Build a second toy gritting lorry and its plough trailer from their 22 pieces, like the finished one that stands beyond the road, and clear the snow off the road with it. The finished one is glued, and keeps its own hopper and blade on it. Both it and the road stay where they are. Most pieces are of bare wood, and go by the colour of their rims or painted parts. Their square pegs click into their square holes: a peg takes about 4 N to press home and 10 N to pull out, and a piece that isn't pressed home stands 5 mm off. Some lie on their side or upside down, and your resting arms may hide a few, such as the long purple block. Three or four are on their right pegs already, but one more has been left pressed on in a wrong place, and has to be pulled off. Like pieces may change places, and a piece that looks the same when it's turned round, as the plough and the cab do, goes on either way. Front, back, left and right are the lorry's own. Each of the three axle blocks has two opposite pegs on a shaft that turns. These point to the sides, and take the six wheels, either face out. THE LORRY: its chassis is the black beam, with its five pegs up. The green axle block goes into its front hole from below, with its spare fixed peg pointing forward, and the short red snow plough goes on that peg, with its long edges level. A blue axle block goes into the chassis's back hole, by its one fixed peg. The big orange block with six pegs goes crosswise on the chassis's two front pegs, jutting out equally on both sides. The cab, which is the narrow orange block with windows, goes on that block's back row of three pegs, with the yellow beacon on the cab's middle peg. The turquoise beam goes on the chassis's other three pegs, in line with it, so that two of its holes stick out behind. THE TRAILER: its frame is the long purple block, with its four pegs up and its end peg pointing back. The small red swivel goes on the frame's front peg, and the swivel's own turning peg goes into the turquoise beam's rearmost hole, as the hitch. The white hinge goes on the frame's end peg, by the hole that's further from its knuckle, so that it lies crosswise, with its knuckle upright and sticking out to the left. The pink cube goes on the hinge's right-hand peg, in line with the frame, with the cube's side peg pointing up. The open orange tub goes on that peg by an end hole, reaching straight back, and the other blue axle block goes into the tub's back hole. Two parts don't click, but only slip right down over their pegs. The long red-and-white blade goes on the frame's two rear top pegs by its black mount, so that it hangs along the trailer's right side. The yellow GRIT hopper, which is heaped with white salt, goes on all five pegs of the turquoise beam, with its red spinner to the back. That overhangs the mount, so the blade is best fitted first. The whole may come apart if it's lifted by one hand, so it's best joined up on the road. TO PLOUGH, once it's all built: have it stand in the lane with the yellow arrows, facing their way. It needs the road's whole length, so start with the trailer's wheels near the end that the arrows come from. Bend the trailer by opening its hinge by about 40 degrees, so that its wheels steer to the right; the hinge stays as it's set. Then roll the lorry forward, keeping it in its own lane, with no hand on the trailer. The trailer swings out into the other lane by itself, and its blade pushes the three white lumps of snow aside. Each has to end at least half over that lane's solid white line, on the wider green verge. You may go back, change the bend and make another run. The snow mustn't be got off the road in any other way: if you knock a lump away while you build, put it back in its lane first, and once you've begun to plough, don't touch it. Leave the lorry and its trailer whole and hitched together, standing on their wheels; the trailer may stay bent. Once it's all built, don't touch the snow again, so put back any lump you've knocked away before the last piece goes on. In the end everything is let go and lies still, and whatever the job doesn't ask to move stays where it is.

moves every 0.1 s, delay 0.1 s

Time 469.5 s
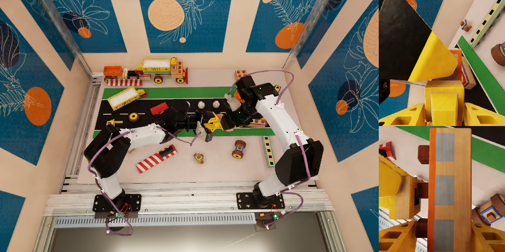C560 R540689358463593501587534536042 L531688364596524514485588456030

R495497502501499503490 L493493516502496498490
R495497502501499503490 L491503514500496500490
R495497501501499503490 L491510512499496501490
R495497501501499503490 L491514507498497502490
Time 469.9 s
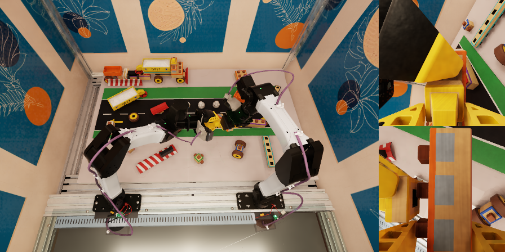C560 R540689359463593501587534536042 L532687364596523514485589456030

R495497501501499503490 L492518503497498503490
R495497500 L495516499497499502490
R495497500 L497513495498500502490
R495497500 L497508497498500501490
R495497500 L498503498499500500490
R495497500 L497501501500499499490
R495497500 L497498504
R495497500 L495500506500498499490
R495497500 L494501509500497500490
R495497500 L493505508
R495497500 L493508508499497501490
R495497500 L493508507
R495497500 L494509505
R495497500 L495510502498498501490
R495497500 L495508503499498501490
R495497500 L495506504
R495497500 L496506505
R495497500 L497507505
R495497500 L497507505
R495497500 L497507505
R495497500 L497507505
R495497500 L497507505
R495497500 L497507505
R495497500 L497507505
R495497500 L497507505
R495497500 L497507505
R495497500 L491502501499499500490
R495497500 L487498497
R495497500 L483496495
R495497500 L481494492500500500490
R496497501 L480493490
R499498502 L482494492
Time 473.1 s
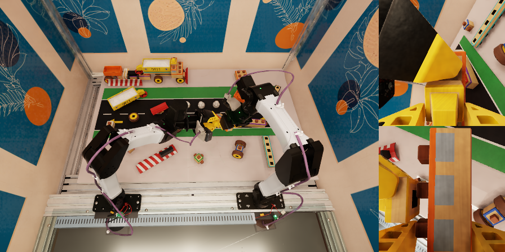C560 R538689358459591500585538536042 L530686363596523515485589456030

R501500503 L482495493
R503500503502500497490 L481496493
R504501504502500497490 L479495493
R505501505502500496490 L480495493
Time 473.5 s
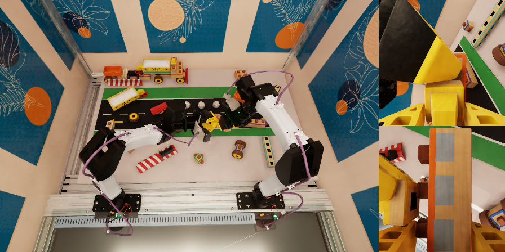C560 R537688357457590499584541537042 L529685362596523515485589456030

R507502506503501495490 L481496494
R509503506503501494490 L481496493
R510503507503502494490 L482496494
R511503507503502494490 L484496494
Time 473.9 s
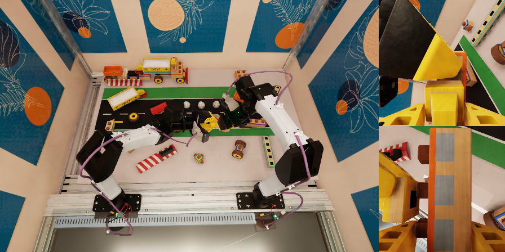C560 R536688357455589498582543537042 L527685362596524516485589456030

R512504508504502493490 L485496494
R513504508504502493490 L486496494
R513504508504502493490 L486496494
R513504508503502492490 L486496494
R513504508503502492490 L486497494
R513504508503502492490 L486497494
R513504508503502492490 L489496494
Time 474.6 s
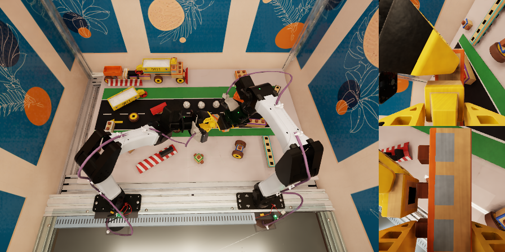C560 R535687357454589498582543537042 L525685362596524517485589456031

R513504508503502492490 L492496494
R513504508503502492490 L492497493
R512504508503502493490 L492497493
R511504507503502493490 L492497494
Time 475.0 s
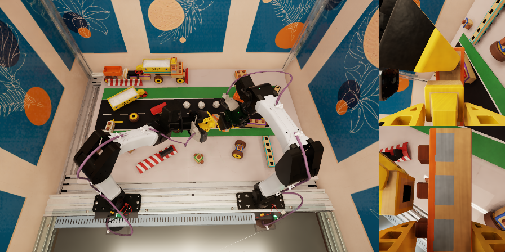C560 R536688357456590499583541537042 L525685362596524517485589456031

R508503505503501495490 L492496494
R507503505502501495490 L492496494
R507502505502501496490 L492496494
R506502505502501496490 L492496494
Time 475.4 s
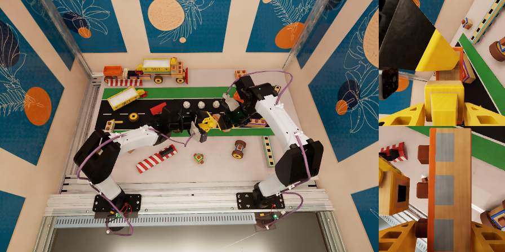C560 R537688357457590499584540537042 L525685362596524517485589456030

R506502505502501496490 L492496494
R506502505502501496490 L494496495
R506502505502501496490 L497498496
R506502505502501496490 L499501498
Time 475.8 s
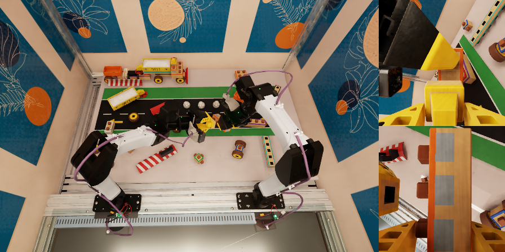C560 R537688357457590499584540537042 L523683361596523515486589456030

R506502505502501496490 L499503499
R505501504502501497490 L499502499
R503501503 L499502499
R502501502 L499502499
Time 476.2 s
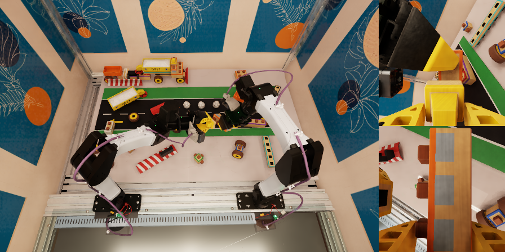C560 R538688358460592500585537538042 L523683361596523515486589456031

R501500502 L499502499
R501500502 L499502500
hold
hold
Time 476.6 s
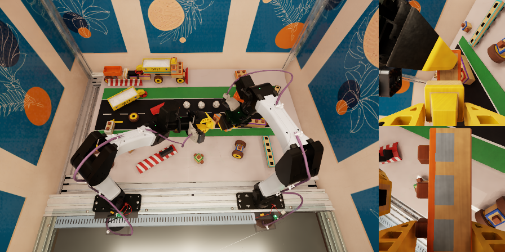C560 R538688358460592501585537538042 L523684361596523515485589456030

hold
L500503502499499501490
L501506503499498501490
L501509504498497501490
L502509505498496501490
L504509506499497501490
L507508508499496501490
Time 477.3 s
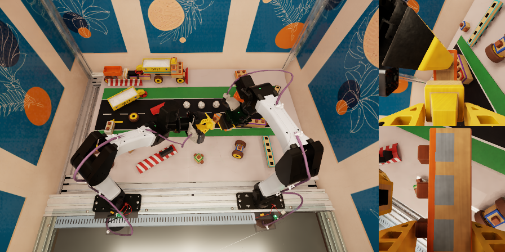C560 R538688358460592501585536538042 L523685360596524515485588455031

L508508508499496501490
L507508508499496501490
L506508509499496501490
L507508509499496501490
L507507509499497501490
L507508509499497501490
L507507509499497501490
L507508508499497501490
L507507508499497501490
L507507508499497501490
L507508509499497501490
L507507509499497501490
L507507509499497501490
L507507508499497501490
L507508508499497501490
L507508508499497501490
L507507509499497501490
L507507509499497501490
L507507508499497501490
L507508508499497501490
L507507508499497501490
L507508509499497501490
L507507509499497501490
L507507509499497501490
L507507508499497501490
L507507508499497501490
L505507507499497500490
L503507507500498500490
L506508508
L509509507
L511509508
L510508508
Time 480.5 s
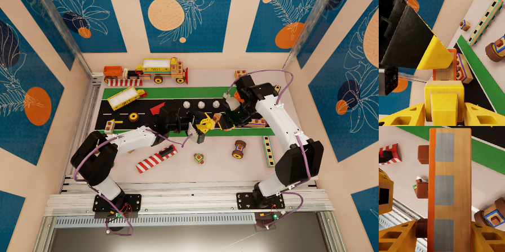C560 R538688359460592501585536538042 L523686361596525515484588455030

L509505508
L509502508501498498490
L509502508501498498490
L508502508501498498490
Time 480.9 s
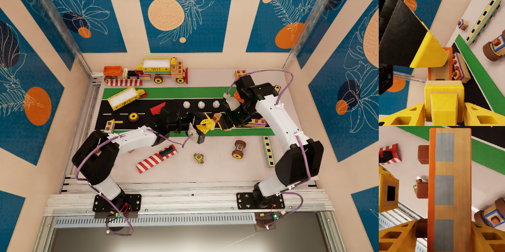C560 R538688359460592501585536538042 L523686361596525515484588455031

L508503508
L508503508
L508503508
L508504507
L509504507
L509504507
L508504507
L508503508
L508503508
L508503507
L508503507
L508503507
L508503507
L509503507
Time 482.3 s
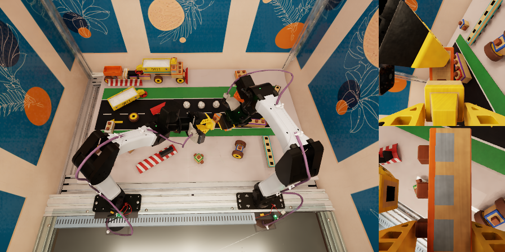C560 R538688359460592501585536538042 L524687361596525515484588455030

L507502507
L506497506
L505493505502498498490
L505493505502498499490
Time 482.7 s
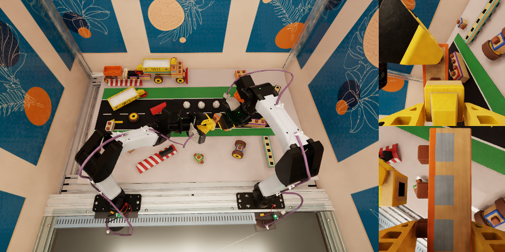C560 R538688359460592501585536538042 L524689362596525515484588454031

L505494505
L505494505
L505494504501497499490
L505493504501497499490
L505493504501497499490
